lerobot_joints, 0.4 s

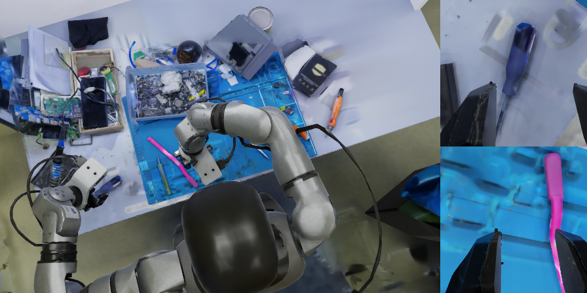R joints -100 -11 112 32 -3 -42 42, 220 31 55, -17 6 -98, -27 96 11, 33. L joints 2 81 5 -16 -19 43 -61, 217 269 93, 19 -29 -94, -83 -56 1, 47. Camera 42 24 1045, 19 -6 -98, -29 -96 0
{"right_j1.pos": -100.3, "right_j2.pos": -11.3, "right_j3.pos": 111.7, "right_j4.pos": 31.7, "right_j5.pos": -3.0, "right_j6.pos": -42.3, "right_j7.pos": 42.1, "right_grip.pos": 41, "left_j1.pos": 2.1, "left_j2.pos": 81.5, "left_j3.pos": 4.7, "left_j4.pos": -16.3, "left_j5.pos": -19.4, "left_j6.pos": 43.3, "left_j7.pos": -60.9, "left_grip.pos": 59}

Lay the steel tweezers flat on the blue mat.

{"right_j1.pos": -98.6, "right_j2.pos": -20.9, "right_j3.pos": 110.9, "right_j4.pos": 33.2, "right_j5.pos": -18.1, "right_j6.pos": -58.2, "right_j7.pos": 35.5, "right_grip.pos": 43, "left_j1.pos": 2.1, "left_j2.pos": 81.5, "left_j3.pos": 4.7, "left_j4.pos": -16.3, "left_j5.pos": -19.4, "left_j6.pos": 43.3, "left_j7.pos": -60.9, "left_grip.pos": 57}
